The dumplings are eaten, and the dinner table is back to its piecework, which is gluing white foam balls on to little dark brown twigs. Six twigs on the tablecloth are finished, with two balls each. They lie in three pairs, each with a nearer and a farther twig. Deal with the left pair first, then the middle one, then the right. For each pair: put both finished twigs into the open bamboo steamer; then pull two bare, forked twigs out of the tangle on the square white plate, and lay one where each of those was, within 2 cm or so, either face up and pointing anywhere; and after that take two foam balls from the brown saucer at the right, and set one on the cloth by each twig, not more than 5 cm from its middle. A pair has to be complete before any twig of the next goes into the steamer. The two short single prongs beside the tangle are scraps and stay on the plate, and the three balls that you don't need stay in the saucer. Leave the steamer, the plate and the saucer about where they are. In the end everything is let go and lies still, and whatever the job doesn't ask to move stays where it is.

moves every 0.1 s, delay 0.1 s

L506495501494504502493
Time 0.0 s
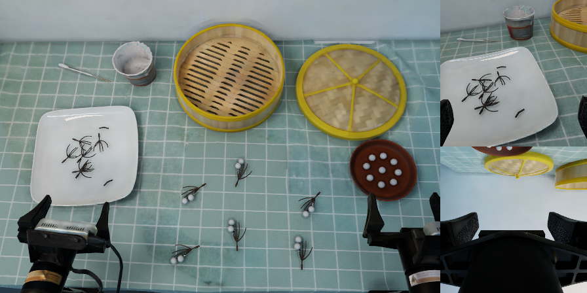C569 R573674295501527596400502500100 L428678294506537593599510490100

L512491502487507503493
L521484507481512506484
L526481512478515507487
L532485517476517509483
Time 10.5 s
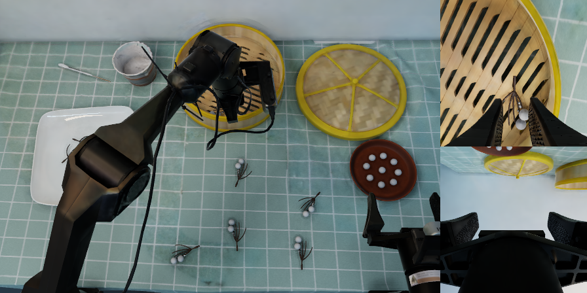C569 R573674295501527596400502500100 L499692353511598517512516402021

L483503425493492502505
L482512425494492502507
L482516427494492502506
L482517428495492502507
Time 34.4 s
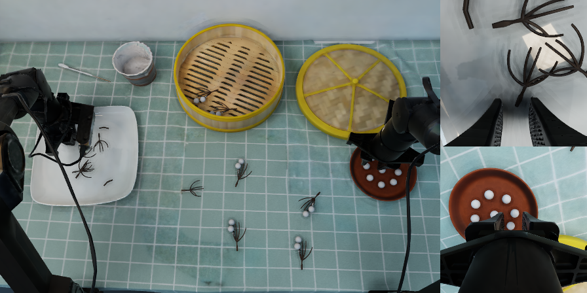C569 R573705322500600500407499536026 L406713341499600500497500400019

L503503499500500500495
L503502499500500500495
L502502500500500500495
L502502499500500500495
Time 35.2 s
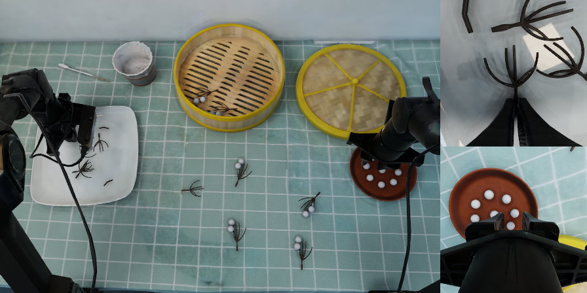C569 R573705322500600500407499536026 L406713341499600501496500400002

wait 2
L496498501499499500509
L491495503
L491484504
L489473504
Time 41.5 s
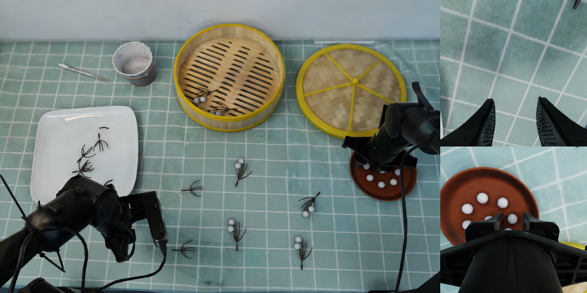C569 R573711323499600500407499536026 L443702287499600501531501405033

R499503498501500500495 L437495521500484500500
R499503498501500500495 L444495520500485500500
R500502498500500500492 L456495518500489500500
R500501500500500500492 L465496515500492500500
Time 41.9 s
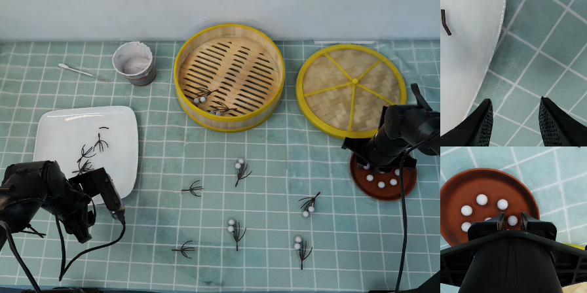C569 R573712322499600500407499536020 L422701294499600500550501414036

R500500500500500500492 L479496508500496500500
R500500500500500500494 L490497504
R500500500500500500495 L496497502
R500500500500500500495 L498497502
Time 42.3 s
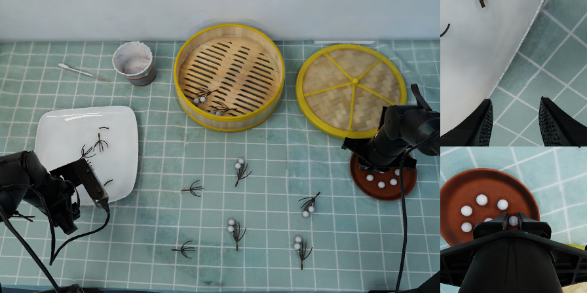C569 R573712322499600500407499536013 L416701296499600500555501417036

R500500500500500500495 L498497502
R500500500500500500506 L498497501
R500491500 L499498501
R499482500
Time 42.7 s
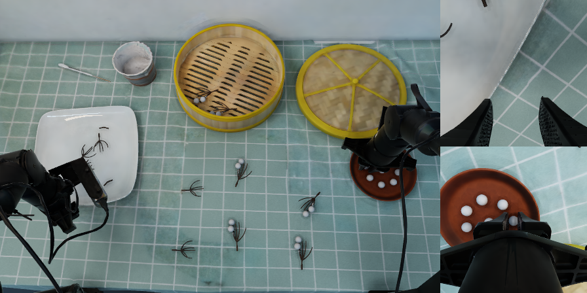C569 R573712322499600500407499536013 L415700297499600500555501416036

R494474499
R488469499
R490477500
R494486500
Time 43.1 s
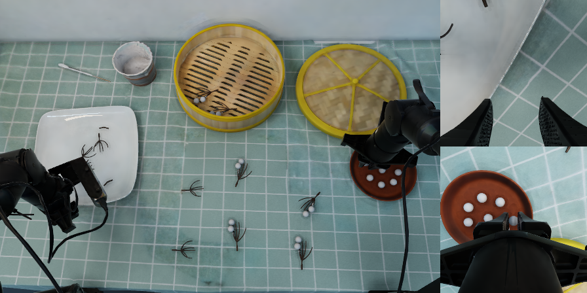C569 R571706322499600501407499536013 L415700297499600500555501416036

R498493501
R500494501
R500494501
R500494501
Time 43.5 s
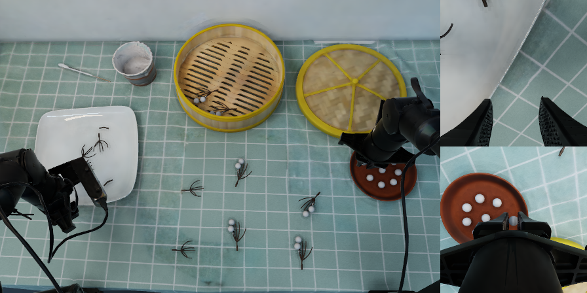C569 R569705322500600500407499535013 L415700297499600500555501416036

R500495501
R500497501
hold
hold
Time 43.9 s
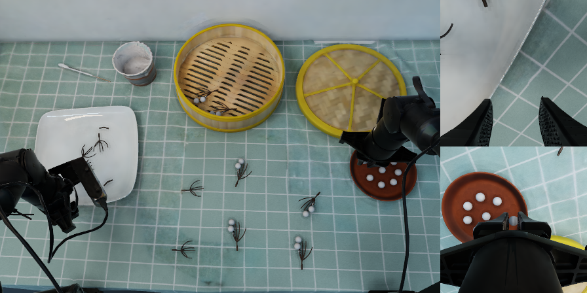C569 R569704322500600501407499536013 L415700297499600500555501416036

hold
R491500499
R483500497
R467500493
R455500489
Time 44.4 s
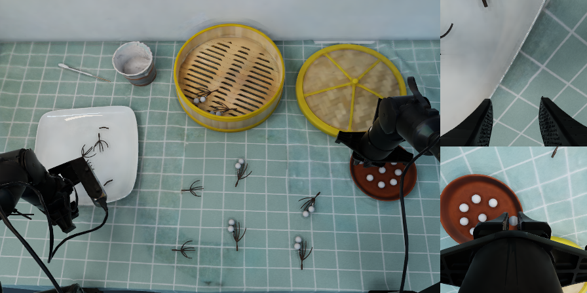C569 R566703322499600501407499536013 L415700297499600500555501416036

R442500484
R434501481
R430501480499501501500
R429501482
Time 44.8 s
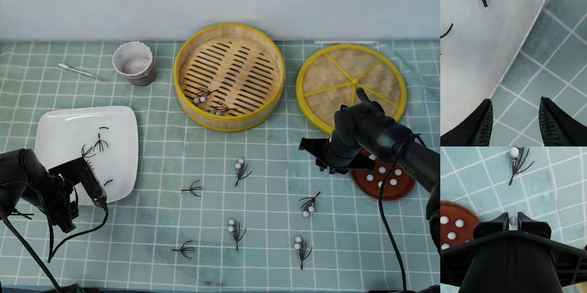C569 R546703318499600502406498535013 L415700297499600500555501416036

R429503483
R429504482
R429504481
R429505481
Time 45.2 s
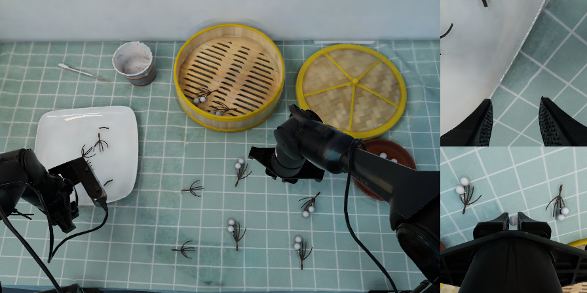C569 R521702313498600503406497535013 L415700297499600500555501416036

R430505481
R430505481498501499500
R432507482
R432510482
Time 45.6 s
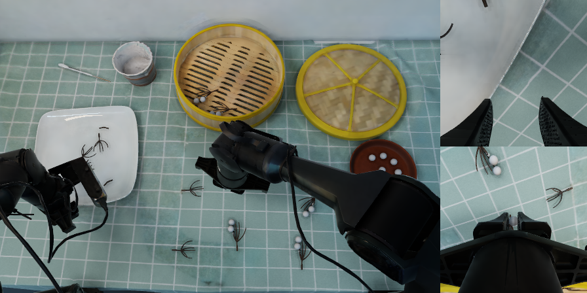C569 R495702308497600503407496535013 L415700297499600500555501416036

R445520484
R457529486
R477531491
R491530496
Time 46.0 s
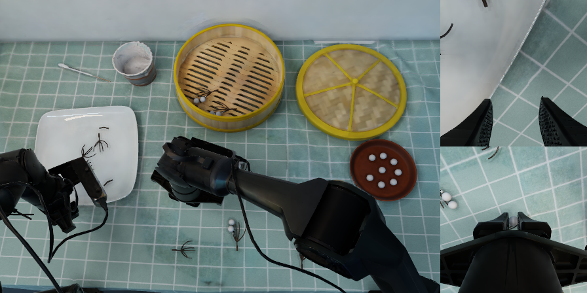C569 R476707302497600502406497535013 L415700297499600500555501416036

R499520500
R499513501
R499508501500500501514
R500507500500500500511
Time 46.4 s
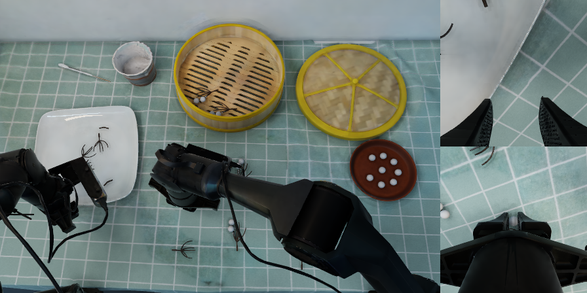C569 R475711302499600501407499536015 L415700297499600500555501416036

R501507500499500500505
R502507500
R502507500
R502505500
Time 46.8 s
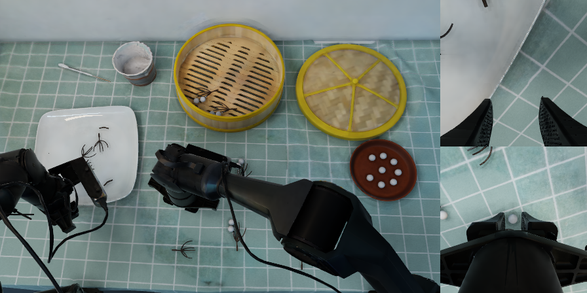C569 R475712302499600501407499536024 L415700297499600500555501416036

R502503501
hold
hold
hold
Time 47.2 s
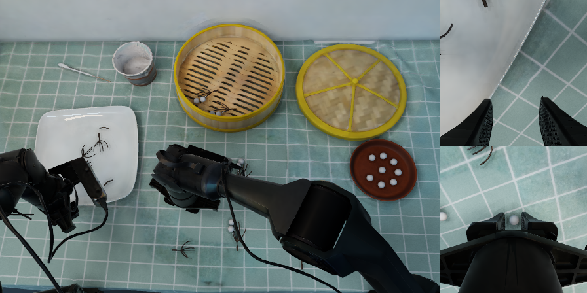C569 R475713302499600500407499536024 L415700297499600500555501416036

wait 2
R500494500
R500488500
R501480500
R501472501
R519470505501498500500
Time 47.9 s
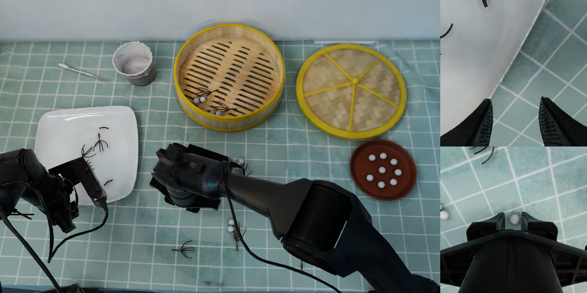C569 R476711302500600500407500536024 L415700297499600500555501416036

R536472508
R557481512501497500500
R567490515501496500500
R571494517502495501500
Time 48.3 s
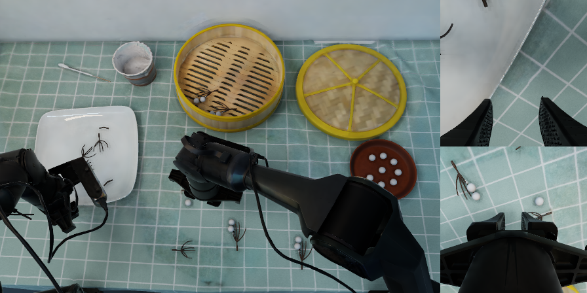C569 R490705303501600499406502534024 L415700297499600500555501416036

R572496517502495502500
R572496517503495502500
R572497517503495501500
R572497516503495501500
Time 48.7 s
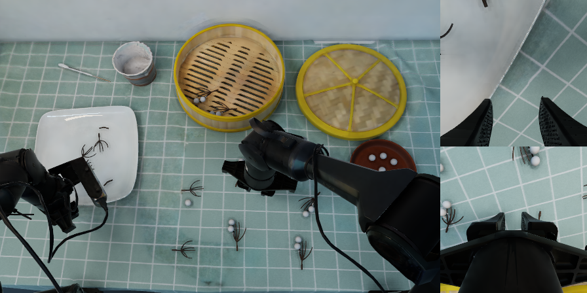C569 R515704308500600498405501531024 L415700297499600500555501416036

R572497516502494501500
R573497517502494500500
R573497517502494500500
R573498516503494500500
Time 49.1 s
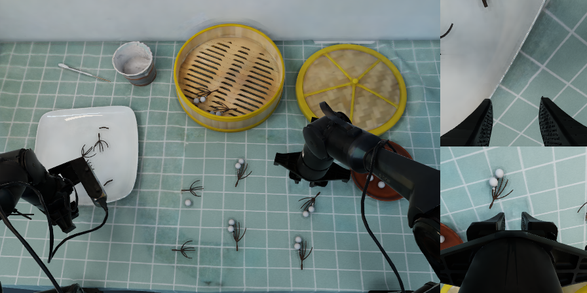C569 R540705312500600498404500527024 L415700297499600500555501416036

R574498516503494500500
R570498515503494500500
R565498514502494499500
R551498511502495499500
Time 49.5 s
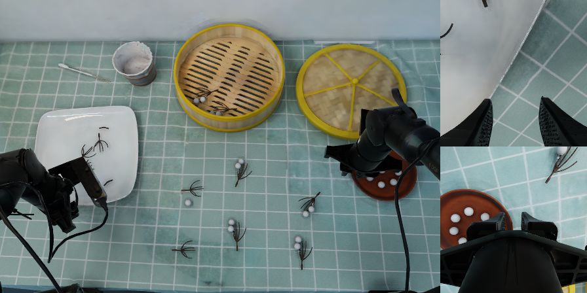C569 R565705317499600499403499523024 L415700297499600500555501416036

R540498510502496499500
R523498508502497499500
R511498507
R504498506
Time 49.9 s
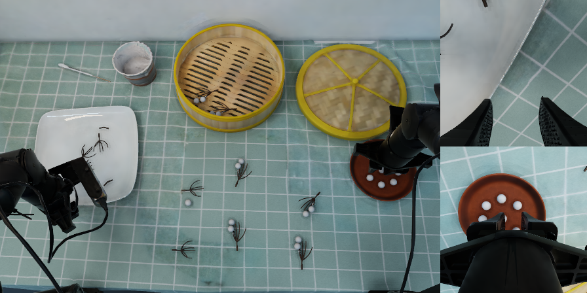C569 R576705318499600500402499520024 L415700297499600500555501416036

R502498505
R502498505
R502498505
R502498504
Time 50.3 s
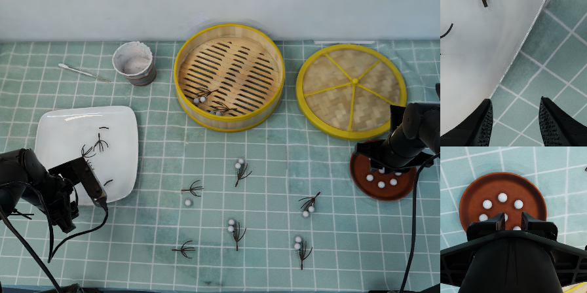C569 R577705319499600500402499519024 L415700297499600500555501416036

R501499503
hold
hold
hold
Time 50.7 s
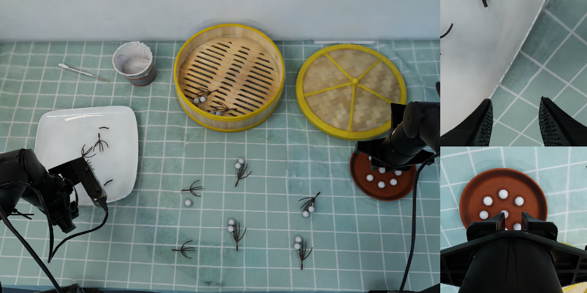C569 R577705320499600501402499519024 L415700297499600500555501416036

hold
R506504500
R512508501
R512514501
R509518500
R504516499
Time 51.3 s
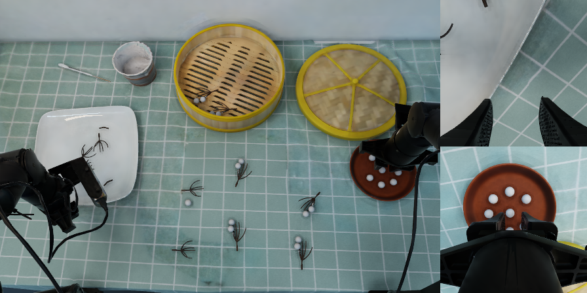C569 R580707321499600502402499519024 L415700297499600500555501416036

R501514497
R500510496
R500508496
R500506495
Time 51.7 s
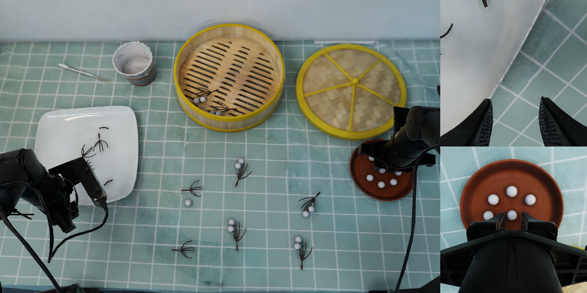C569 R581711321499600502402499519024 L415700297499600500555501416036

R500505495
R500503495498499501495
R500503495498499501495
R500502495498500500492
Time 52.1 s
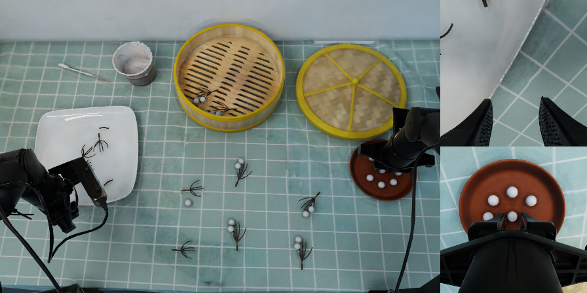C569 R581712321499600502402499518020 L415700297499600500555501416036

R499501496499501500492
R499501496499501501493
R499501496499500501495
R499501496499500500495
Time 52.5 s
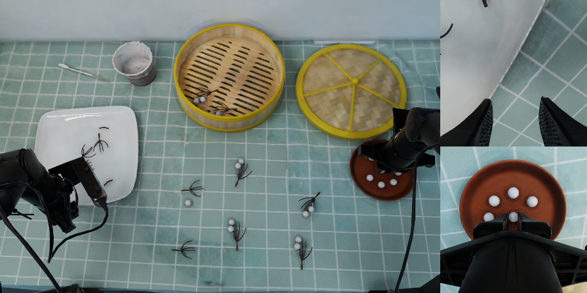C569 R581712321499600502402499518013 L415700297499600500555501416036

R499501497499500500495
R499501497499500500506
R499492497
R499483498
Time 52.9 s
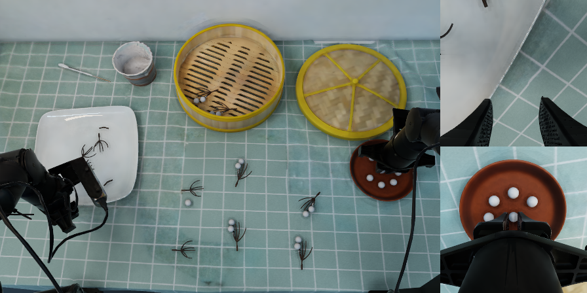C569 R581712321499600502402499518013 L415700297499600500555501416036

R494475497
R489469498
R490476502
R494484506
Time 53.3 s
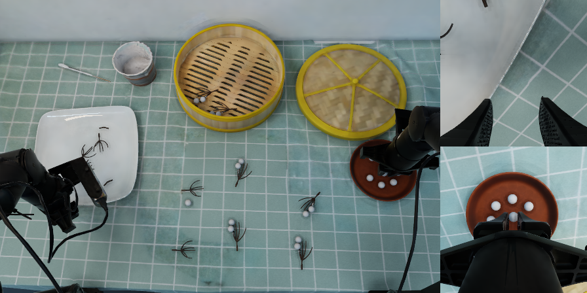C569 R580707318499600499402499518013 L415700297499600500555501416036

R497491507
R498492508
R499493508503501500500
R499493508503501500500
